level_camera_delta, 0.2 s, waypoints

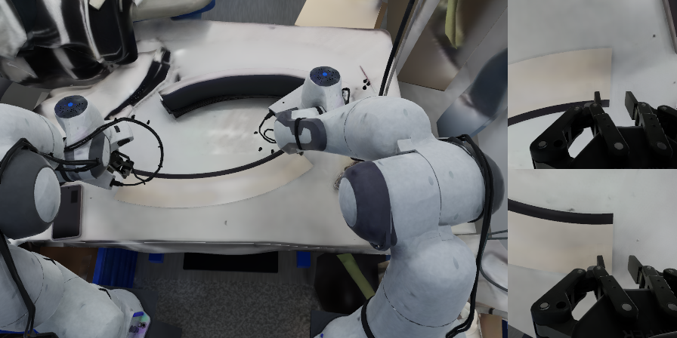R 178 1052 553, 0 100 -1, 80 0 60, 37. L -372 1050 465, 1 100 -1, -95 1 30, 38. Camera 1112, 2 91 42, 100 -2 0

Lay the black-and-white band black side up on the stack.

R497518502501498500501 L496520491500498501501
